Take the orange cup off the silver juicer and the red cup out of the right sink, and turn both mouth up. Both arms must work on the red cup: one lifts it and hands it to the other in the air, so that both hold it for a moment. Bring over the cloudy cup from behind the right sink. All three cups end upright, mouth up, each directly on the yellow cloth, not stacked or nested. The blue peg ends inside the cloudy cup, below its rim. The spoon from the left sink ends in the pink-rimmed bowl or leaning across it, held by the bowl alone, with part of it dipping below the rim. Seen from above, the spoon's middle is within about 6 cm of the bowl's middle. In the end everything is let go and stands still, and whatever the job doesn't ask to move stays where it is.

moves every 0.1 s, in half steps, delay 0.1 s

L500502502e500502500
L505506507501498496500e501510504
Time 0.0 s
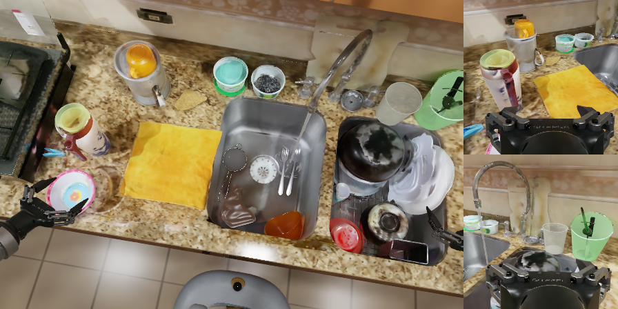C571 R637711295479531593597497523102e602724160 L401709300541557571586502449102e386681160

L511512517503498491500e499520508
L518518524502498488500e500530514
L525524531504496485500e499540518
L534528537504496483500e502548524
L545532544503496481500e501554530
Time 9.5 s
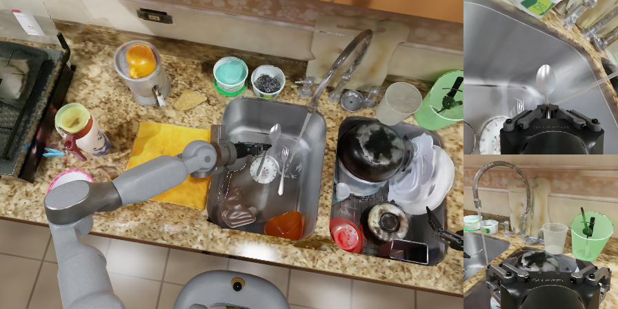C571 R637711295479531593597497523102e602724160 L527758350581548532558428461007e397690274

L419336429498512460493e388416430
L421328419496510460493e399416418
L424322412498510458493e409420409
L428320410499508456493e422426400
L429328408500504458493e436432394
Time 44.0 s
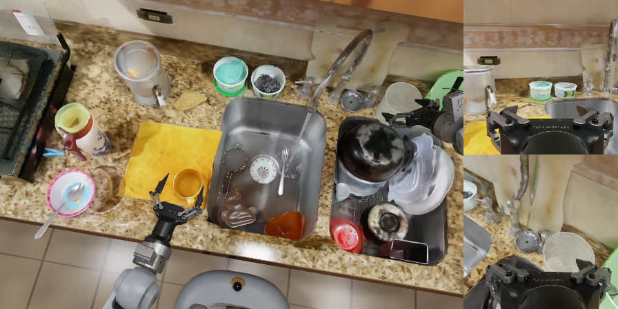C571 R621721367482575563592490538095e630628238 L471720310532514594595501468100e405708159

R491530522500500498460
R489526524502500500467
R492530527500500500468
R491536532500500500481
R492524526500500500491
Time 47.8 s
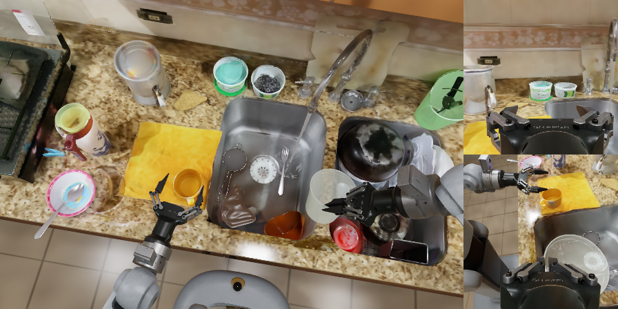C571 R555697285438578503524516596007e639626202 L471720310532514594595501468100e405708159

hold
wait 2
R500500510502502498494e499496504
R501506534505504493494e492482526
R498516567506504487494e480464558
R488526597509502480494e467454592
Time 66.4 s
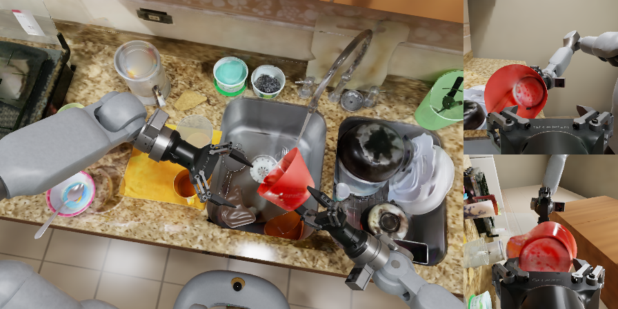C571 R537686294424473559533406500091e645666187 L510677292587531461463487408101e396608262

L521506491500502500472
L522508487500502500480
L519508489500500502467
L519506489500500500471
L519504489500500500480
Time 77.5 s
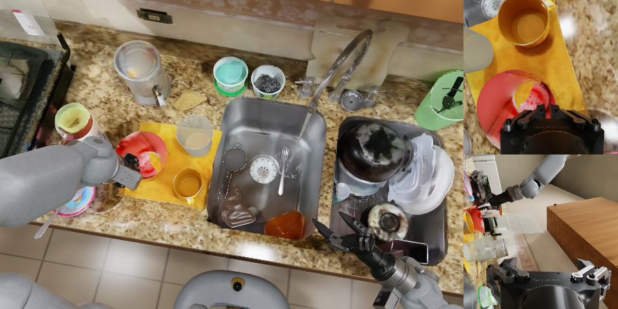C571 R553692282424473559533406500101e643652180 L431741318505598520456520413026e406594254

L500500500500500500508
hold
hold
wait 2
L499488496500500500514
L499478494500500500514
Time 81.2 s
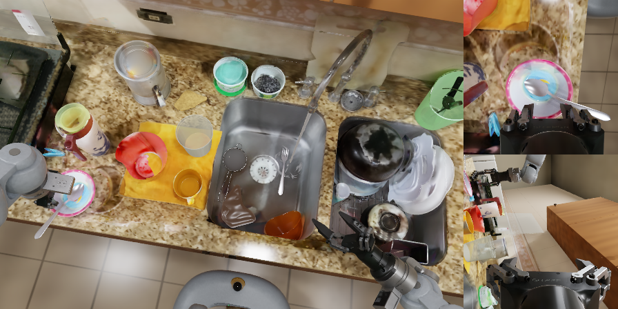C571 R553692282424473559533406500101e643652180 L380733301480598506486503401047e375614223

L462498546493500497500e507498549
L454498559493500495500e509500559
L450498568493502493500e510504567
L449500576495502493500e513510573
L452502582497502490500e513518575
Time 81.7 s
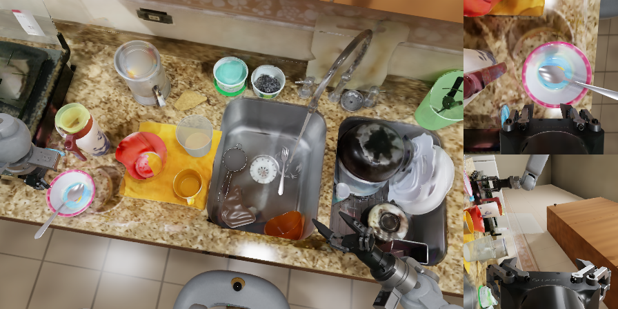C571 R553692282424473559533406500101e643652180 L370734315487599500483498401047e377615237

L455506580499502490500e511526573
L457508575499502490500e510532569
L462510568500502490500e510534563
L465510560503502491500e508534553
L471510547501502494500e507532544
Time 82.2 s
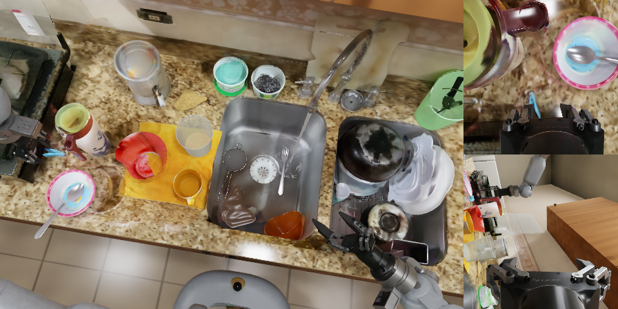C571 R553692282424473559533406500101e643652180 L362737334497600499478498402047e380622253

L477510534501502494500e505528532
L485506520e503518518
L491502507e501508508
hold
hold
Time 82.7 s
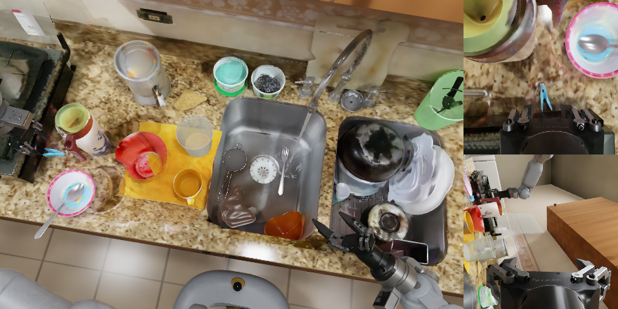C571 R553692282424473559533406500101e643652180 L359738337499600499478499402047e381626258

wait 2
L500512502500490500500
L501524504500480500500
L500530502500478500500
L499524504500482500500
L498524502500488500500
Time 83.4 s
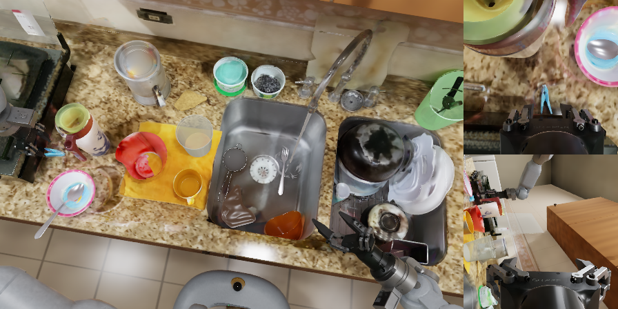C571 R553692282424473559533406500101e643652180 L359743338500600499492499400047e381627260

L498526502500492500500
L500528500500494500500
L498530500500492500500
L500524500500492500500
L498518500
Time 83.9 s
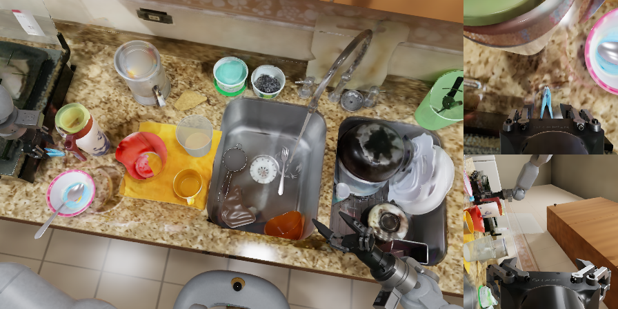C571 R553692282424473559533406500101e643652180 L359750338500600499499499400047e382630263

L498514500
L498516500
L500516500
L500510500500500500460
L500502500500500500460
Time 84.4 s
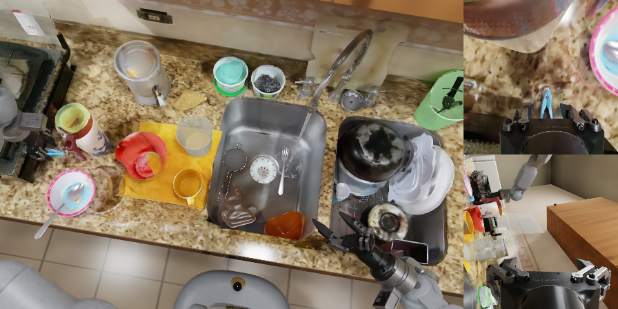C571 R553692282424473559533406500101e643652180 L359753338500600499499499400036e382632264

L500500502500500500463
L500500502500500500483
L500500500500500500484
L502500500500502500484
hold
L500488500
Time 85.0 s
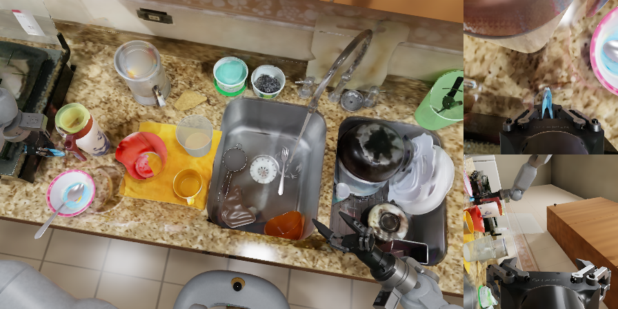C571 R553692282424473559533406500101e643652180 L359752338500600499499499400017e382631263

L500476500
L498470500
L500470500
L500470500
L498470500
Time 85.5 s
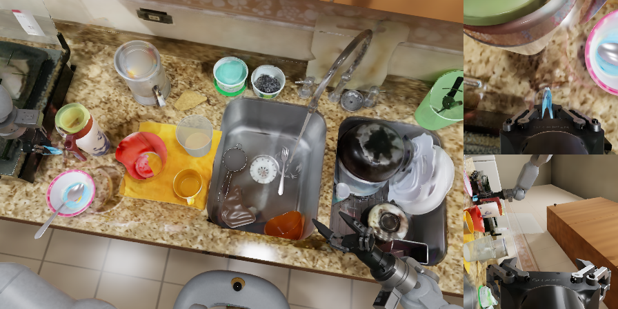C571 R553692282424473559533406500101e643652180 L360746338500600499498499400017e382629262

L498470498
L498470498
L498482500
L498494500
hold
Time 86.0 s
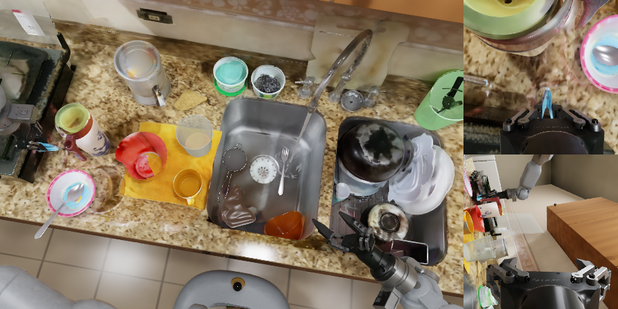C571 R553692282424473559533406500101e643652180 L360741338500600499498499400017e381626259

hold
L500490498e499496496
L506462499501506504490e498484484
L514426500501514508490e495470468
L520396499502520512490e493462455
L516376498504522516490e491460443
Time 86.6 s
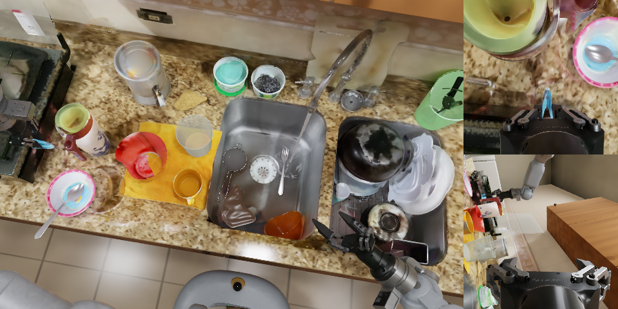C571 R553692282424473559533406500101e643652180 L361727337494600499490499401017e380622253

L513368494507522519490e490462435
L506368489509520521490e490466431
L502382484509516521490e490476435
L498406484509512517490e490484449
L500444490506508511490e495492468
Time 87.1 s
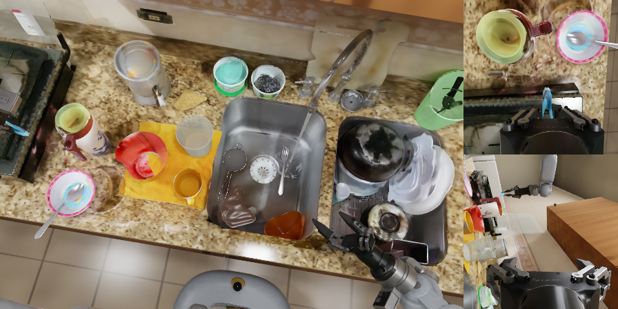C571 R553692282424473559533406500101e643652180 L361695334475596509474503403017e378615239

L499480496e498498488
hold
hold
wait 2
L515494508e507492507
L564482535502506498490e530468528
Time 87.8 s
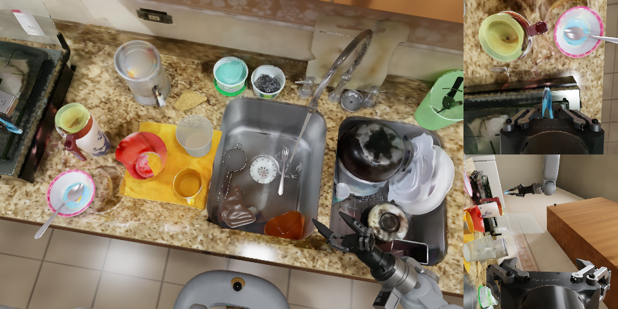C571 R553692282424473559533406500101e643652180 L362693334474596510473502404017e381611240

L634472571503516495490e563442557
L706482592503526493490e594432587
L772520588497532490490e620442611
L821568561488538486490e640464626
L698556525491524491490e587486578
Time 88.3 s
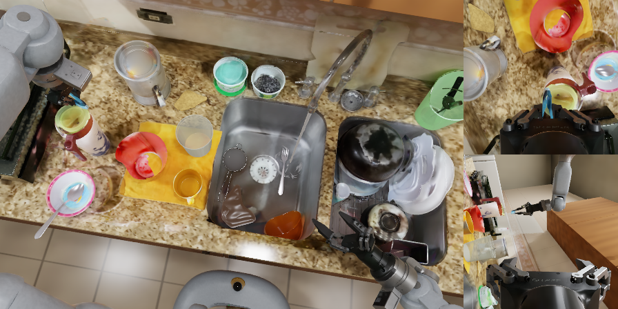C571 R553692282424473559533406500101e643652180 L420695354486598513453505412017e401601258

L695574495486522490490e584504572
L751602474481524483490e606518589
L684576470486522490490e580514563
L624560463487512492490e555518542
L603548470489508492490e546518536
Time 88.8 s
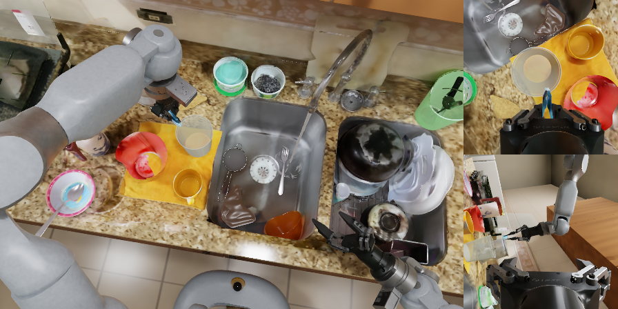C571 R553692282424473559533406500101e643652180 L463713349497600503440500420017e423601275

L571532475493508495490e532510522
L512504498
hold
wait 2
L503534504e506514513
L505612507e516546542
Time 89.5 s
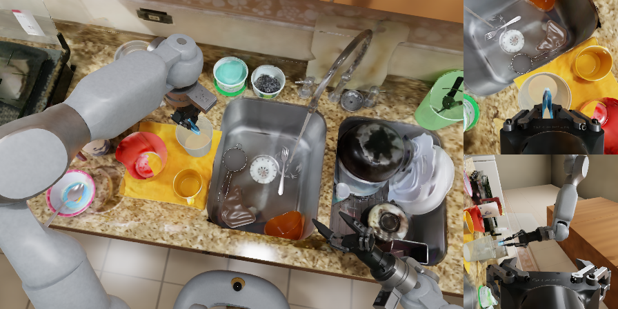C571 R553692282424473559533406500101e643652180 L473722348500600501438501422017e428607282

L504678497e526576563
L502656484e522568553
L500572486e511532523
L502514498
hold
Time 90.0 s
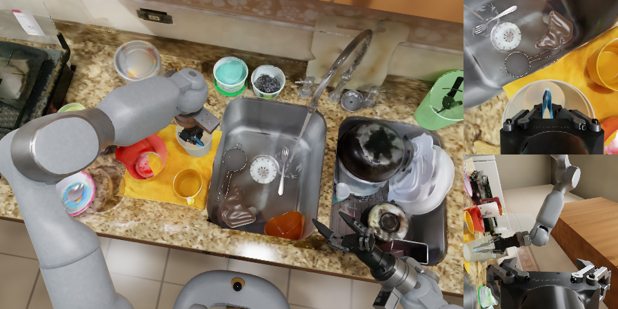C571 R553692282424473559533406500101e643652180 L474745346500600499438499422017e431615289

hold
hold
L500500500500502502516
L500500500500502500516
L500500500500500500513
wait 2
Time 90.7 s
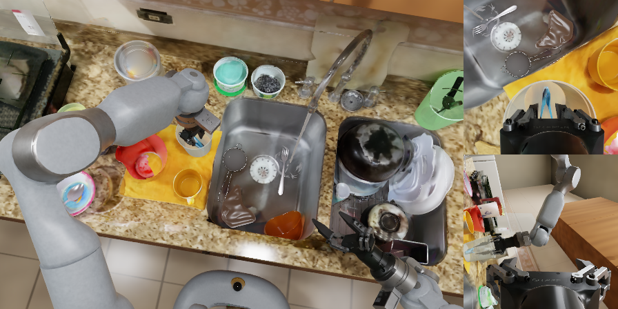C571 R553692282424473559533406500101e643652180 L474745346499600500437499422031e430612286

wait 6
L500458502e496480486
L500366498e483438454
L503296493e473410425
L507324491e475426431
L505422491e489468467
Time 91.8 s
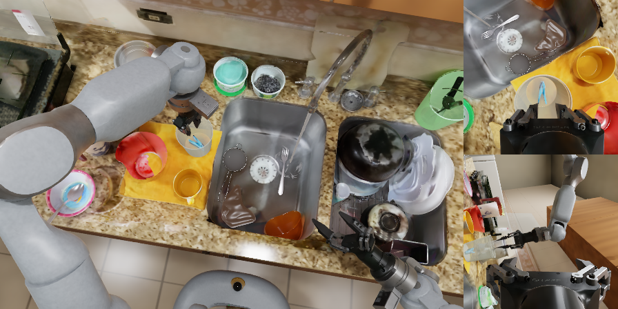C571 R553692282424473559533406500101e643652180 L473714344499600500437499422031e428604280

L501488494
L501504496
hold
hold
L497492492500500500540
